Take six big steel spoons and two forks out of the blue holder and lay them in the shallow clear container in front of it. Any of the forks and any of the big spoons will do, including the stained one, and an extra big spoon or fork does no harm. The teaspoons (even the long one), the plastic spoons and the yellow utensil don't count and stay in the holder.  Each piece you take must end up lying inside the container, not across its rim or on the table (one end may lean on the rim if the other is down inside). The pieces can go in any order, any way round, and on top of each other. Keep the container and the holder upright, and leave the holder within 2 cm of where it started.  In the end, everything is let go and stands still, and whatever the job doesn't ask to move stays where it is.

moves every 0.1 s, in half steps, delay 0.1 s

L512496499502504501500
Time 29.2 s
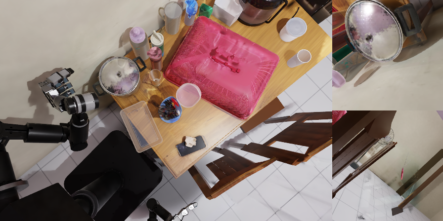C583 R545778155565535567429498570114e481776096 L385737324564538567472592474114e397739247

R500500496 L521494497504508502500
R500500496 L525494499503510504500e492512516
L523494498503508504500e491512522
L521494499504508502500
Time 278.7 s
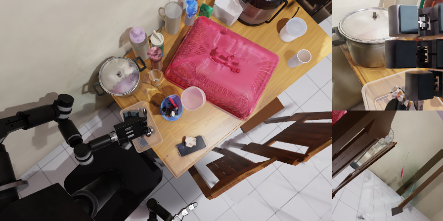C583 R545778155565535567429498570114e481776096 L450777273454572551562486577000e365760282

L496518503501502503500
L497526501
L497528501e482514491
L497526501e483514489
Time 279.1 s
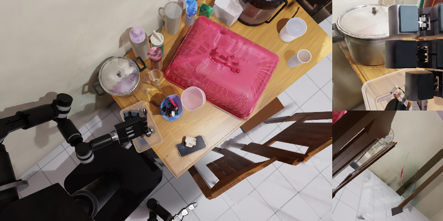C583 R545778155565535567429498570114e481776096 L450781274453572552563486576000e362761282

L498526499
L500528500501500503500
L503528499
L501518498
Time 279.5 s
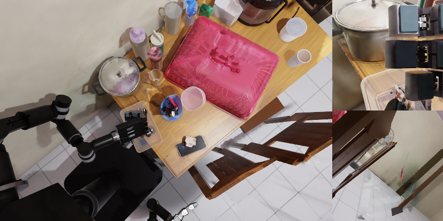C583 R545778155565535567429498570114e481776096 L450787274452571552563487576000e359763281

L508512493498506499500
L516512486499510497500
L517512484499508497500
L517512484498508499500
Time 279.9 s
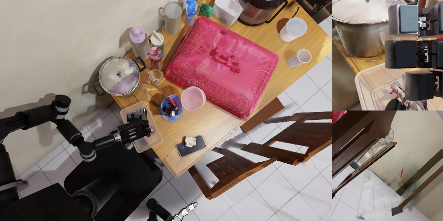C583 R545778155565535567429498570114e481776096 L452790272455572553566486574000e358763281

L509506491
L512506490498506499500
L518512486499508497500
L519512485499508497500e496504494
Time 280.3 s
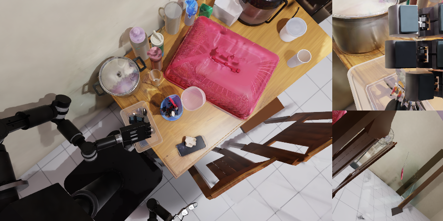C583 R545778155565535567429498570114e481776096 L455792269459573555570487570000e358763281

L519512485498508499500
L512508490498506499500
L512510493499506497500
L517514488499508497500
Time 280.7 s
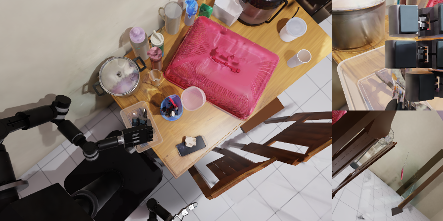C583 R545778155565535567429498570114e481776096 L458795266463574556574486566000e358763281

L518516486498508499500
L518516486498508499500
L512510493
L512510493498506499500
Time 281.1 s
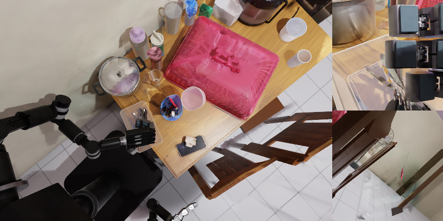C583 R545778155565535567429498570114e481776096 L462798264467575558577486562000e358763281

L516516490498508499500
L519516489499508497500
L518516491499508497500
L512510495498506499500
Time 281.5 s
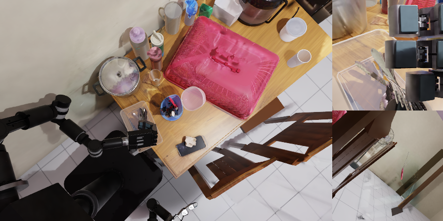C583 R545778155565535567429498570114e481776096 L465801261471576558580486558000e358763281

L511512496498506499500
L512516495499506497500
L512514495501506498500
L512512495500506500500
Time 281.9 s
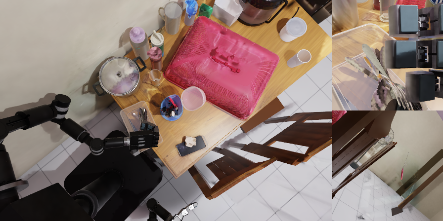C583 R545778155565535567429498570114e481776096 L468804260475577559583485554000e358763282

L511512496498506499500
L509512495
L507508499500504500500
L506508501
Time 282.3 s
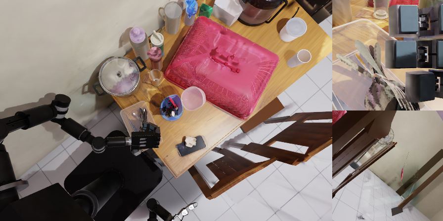C583 R545778155565535567429498570114e481776096 L470807259477577560585486551000e358763282

L506508496498504499500
L505508498
L505506498500504500500
L505506498
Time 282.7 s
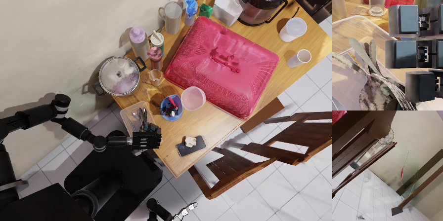C583 R545778155565535567429498570114e481776096 L471808259479578560586486549000e358763282

L505506498499504497500
L503506499
L502506501
L503504499
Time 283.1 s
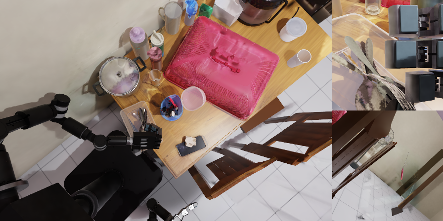C583 R545778155565535567429498570114e481776096 L472809259481578560587485547000e357763282

L503504499500502500500
L503504499
L503504499
L504504500500502500500
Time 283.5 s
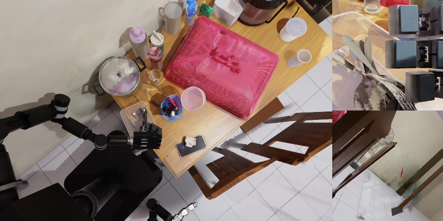C583 R545778155565535567429498570114e481776096 L472810259482578560587485546000e357763282

L503504499
L501504498498502499500
L503504499
L503504499500502500500
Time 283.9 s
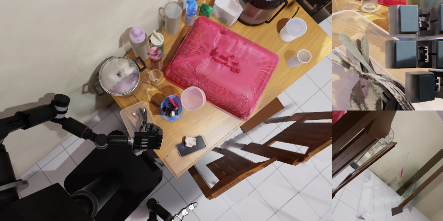C583 R545778155565535567429498570114e481776096 L473811258483578560588485545000e357763282

L502504501
L503502499
hold
hold
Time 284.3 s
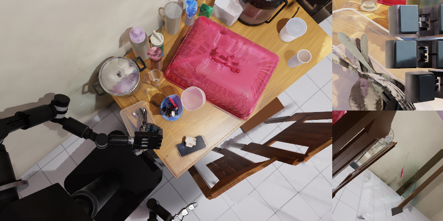C583 R545778155565535567429498570114e481776096 L473812258483578560588485544000e357763282

hold
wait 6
L500500500500502500522
L500500500500502500522
L500500500500500500507
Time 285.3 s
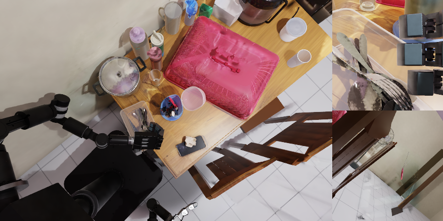C583 R545778155565535567429498570114e481776096 L474812258484578560589485544019e357763282

hold
hold
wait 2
L498498499
L495494496
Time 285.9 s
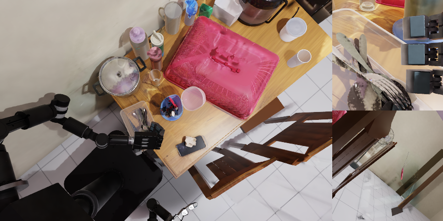C583 R545778155565535567429498570114e481776096 L474812258484578560588485544022e357763282

L495458496496494494500
L497422496492488489500
L505418507490482484505
L513422515487476480505
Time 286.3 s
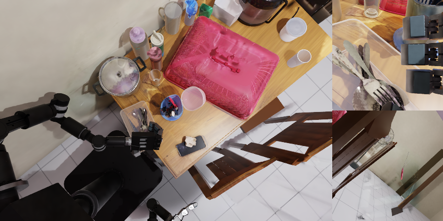C583 R545778155565535567429498570114e481776096 L473800258485582556585481550024e357763282

L508418511488478483505
L504408502490480484500
L493418492492488489500
L485428486495494496500
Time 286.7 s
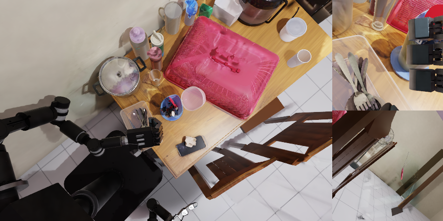C583 R545778155565535567429498570114e481776096 L474782259487587547573476564032e358764278

L486448487
L492466489499498497500
L496484494
hold
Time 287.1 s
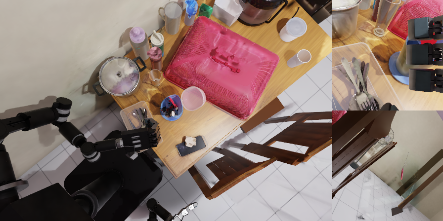C583 R545778155565535567429498570114e481776096 L472772257488588545571476566032e361764277

hold
hold
hold
hold
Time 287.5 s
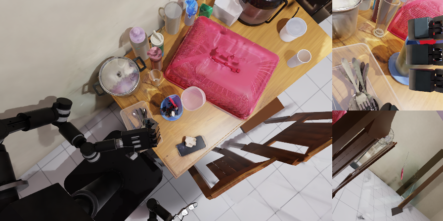C583 R545778155565535567429498570114e481776096 L472772257488588545571476567032e361764277

hold
hold
hold
hold
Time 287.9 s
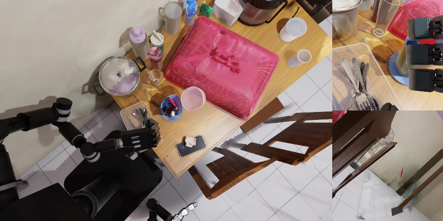C583 R545778155565535567429498570114e481776096 L472772257488588545571476567032e361764277

hold
hold
hold
hold
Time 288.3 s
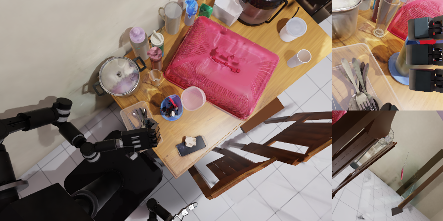C583 R545778155565535567429498570114e481776096 L472772257488588545571476567032e361764277

done
